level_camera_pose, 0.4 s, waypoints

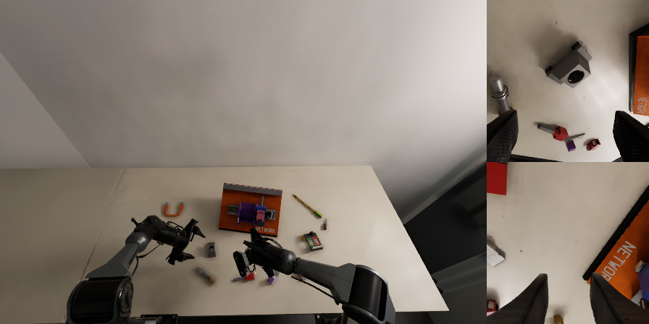R 87 812 286, 12 93 35, -38 -28 88, 34. L -161 819 309, 55 83 6, 44 -35 83, 76. Camera 926, 2 74 67, 100 -2 0
R522703322512593535462472588034 L460705327555583506544465583076

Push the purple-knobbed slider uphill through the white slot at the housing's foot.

R531712304502600503425499566036 L460716330569571511489496599077
